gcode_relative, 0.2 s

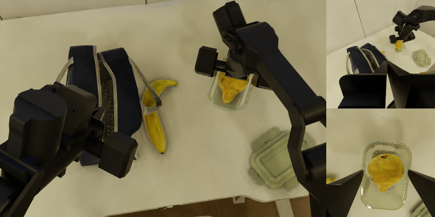R 498 -238 65, 24 -10 -97, -39 -92 0, 85. L 324 65 329, 65 -46 -60, -58 -81 0, 0. Camera 50 1 923, 41 -6 -91, -14 -99 0

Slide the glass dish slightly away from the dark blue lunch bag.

T1 G91 G1 X0.1 Y-0.1 Z-4.0 A0.0 B0.1 C0.4 S85.4
